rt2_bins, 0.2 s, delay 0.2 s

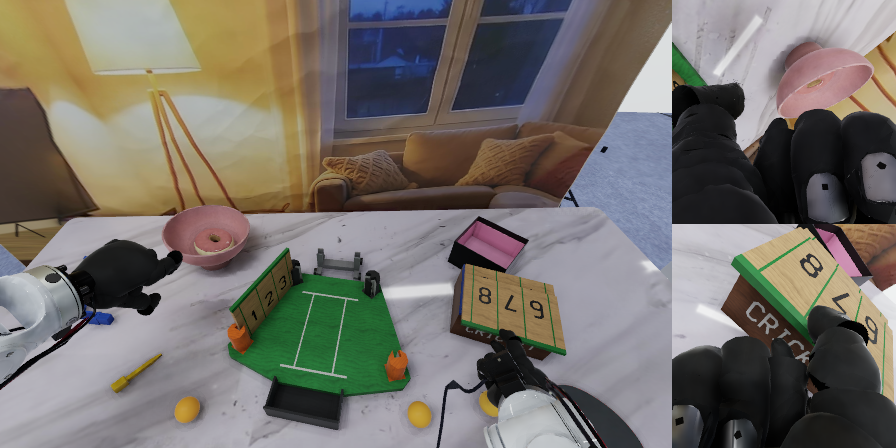R 411 -290 90, 100 -8 -1, 1 -1 100, 29, tips -57 -111 190, -46 -149 201, -50 -116 104, -25 -109 113, -14 -106 107. L 464 294 195, 26 -14 -96, 95 -11 28, 32, tips -23 117 209, -10 147 209, -23 116 122, -2 109 119, 11 106 111. Camera 164 -9 619, 72 1 -69, 0 -100 -2

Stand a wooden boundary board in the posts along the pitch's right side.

0 134 126 128 126 126 128 168 128 128 128 128 128 128 128 128 128 128 128 128 128 128 128 128 128 128 128 128 128 164 128 128 128 128 128 128 128 128 128 128 128 128 128 128 128
